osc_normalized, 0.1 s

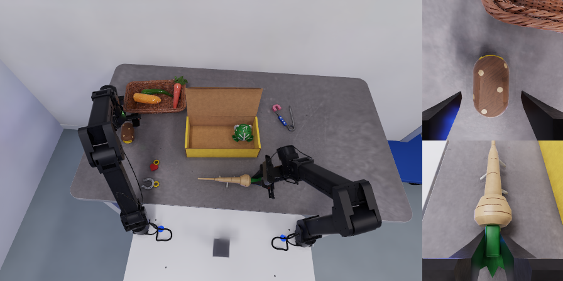R 203 -122 33, 0 67 -74, 100 5 4, 19. L 393 444 66, 14 2 -99, 23 -97 2, 78. Camera -160 45 957, 50 2 -86, 7 -100 2

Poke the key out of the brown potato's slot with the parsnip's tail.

[0.000, 0.000, 0.000, 0.000, 0.000, 0.000, 1.00, 0.001, -0.003, -0.032, 0.000, 0.000, 0.000, -0.82]
